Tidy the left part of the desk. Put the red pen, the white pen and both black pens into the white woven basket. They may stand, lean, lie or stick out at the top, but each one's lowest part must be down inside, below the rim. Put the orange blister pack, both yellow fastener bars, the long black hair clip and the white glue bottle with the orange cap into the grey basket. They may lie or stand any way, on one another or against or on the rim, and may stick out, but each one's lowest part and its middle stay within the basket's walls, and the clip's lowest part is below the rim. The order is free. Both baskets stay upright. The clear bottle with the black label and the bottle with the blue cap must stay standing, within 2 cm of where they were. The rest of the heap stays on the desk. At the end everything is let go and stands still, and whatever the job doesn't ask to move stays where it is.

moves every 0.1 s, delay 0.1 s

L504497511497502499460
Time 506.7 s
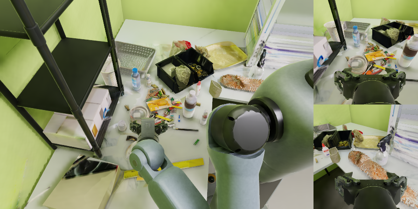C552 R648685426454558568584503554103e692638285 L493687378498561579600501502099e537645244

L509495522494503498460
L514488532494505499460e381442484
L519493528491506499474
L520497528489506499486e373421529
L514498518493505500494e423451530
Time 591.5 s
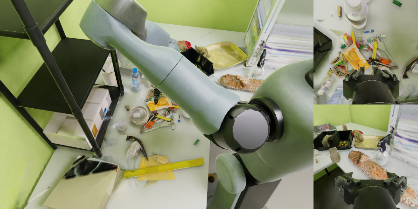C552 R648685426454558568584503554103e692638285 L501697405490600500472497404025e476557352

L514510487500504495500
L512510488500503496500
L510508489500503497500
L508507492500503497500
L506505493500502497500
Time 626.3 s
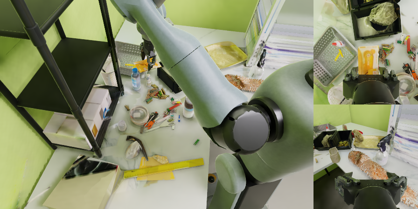C552 R648685426454558568584503554103e692638285 L485673449486598515548520414065e491547363

L484495521503498503490
L481498526504497502490
L477498532505496503490
L486498521503498502490e509505512
L487500521503498502490e509506513
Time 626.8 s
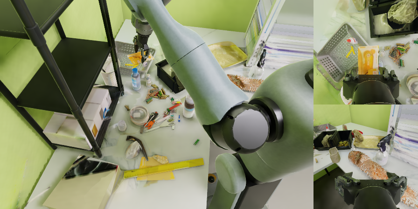C552 R648685426454558568584503554103e692638285 L477672460482596519551526418065e495550370

L480502526504497502490
L475503531504496502490
L485501520503498502490
L487502521503499502490
L483506526504498502490
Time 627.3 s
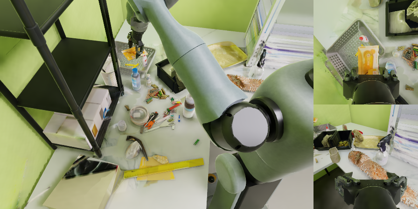C552 R648685426454558568584503554103e692638285 L467674472477594524554533422065e497557376

L478508531505497502490
L487503520503498501490
L487504520503498501490
L484509527504498502490
L480514530505498502490
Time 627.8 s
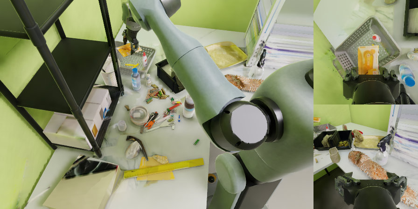C552 R648685426454558568584503554103e692638285 L459678482474592528556538426065e498566382

L489507519504499501490
L490509518504498501490
L489517524505498502490
L487525525505499502490
L495529518506500501490
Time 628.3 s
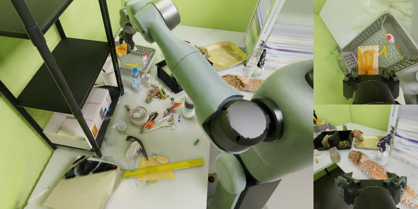C552 R648685426454558568584503554103e692638285 L453687492471590533557544430065e499580387

L500530513506500501490
L506532507504500500490
L505522504e495517499
L505516504502501500490e495513498
L503514504
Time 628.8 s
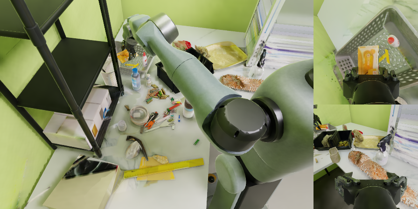C552 R648685426454558568584503554103e692638285 L454699496470587540556550434065e499592389

L502517499
L503514500
L503509503502501500490
L503507504
L504508501
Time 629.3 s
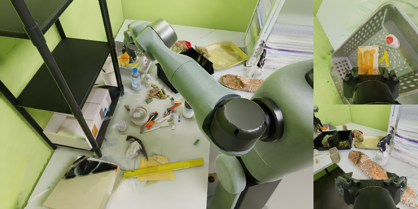C552 R648685426454558568584503554103e692638285 L455705496470586541556551434065e499596389

L502507500
L502505502
L502505503
L503505503
L503502503
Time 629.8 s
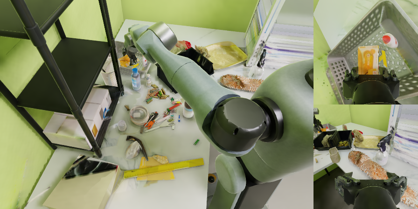C552 R648685426454558568584503554103e692638285 L455709495470586540556550434065e499598389

L502500503e497502498
L502499503e496501498
hold
hold
hold
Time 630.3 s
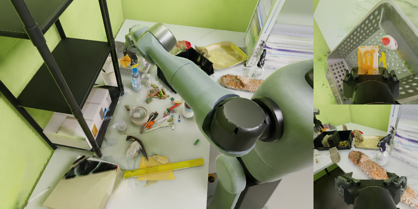C552 R648685426454558568584503554103e692638285 L455709496470586541556551434065e499599388

hold
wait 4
L500499499500500500514
L500499499500500500512
L500499499500500500510
hold
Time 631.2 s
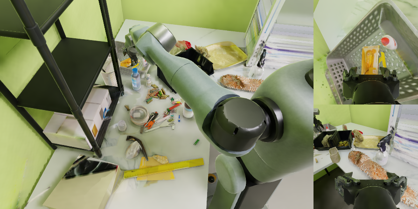C552 R648685426454558568584503554103e692638285 L456709496470586541556550434075e498598388

hold
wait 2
L502488496
L505477493
L507461485498505500500
L509454476496508501500
